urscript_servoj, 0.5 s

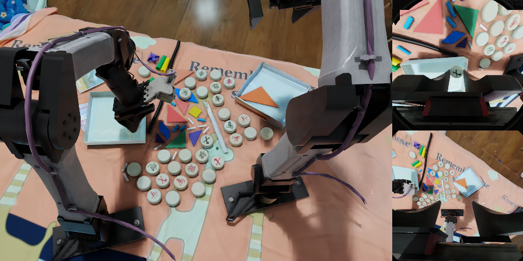R joints -11 86 111 -88 -4 -9, 276 -253 319, 45 -1 -89, -2 -100 1, 87. L joints -21 108 73 -65 20 77, 255 80 53, -29 -27 -92, -96 13 26, 36. Camera -123 4 716, 43 -11 -90, -24 -97 0
servoj([-0.1993, 1.5083, 1.9410, -1.5351, -0.0748, -0.1658]) # right
rq_move(0) # right
servoj([-0.3635, 1.8905, 1.2682, -1.1367, 0.3573, 1.3360]) # left
rq_move(150) # left

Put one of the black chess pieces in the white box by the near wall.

servoj([-0.3761, 1.9367, 1.2643, -1.1278, 0.3602, 1.3339]) # left
rq_move(255) # left
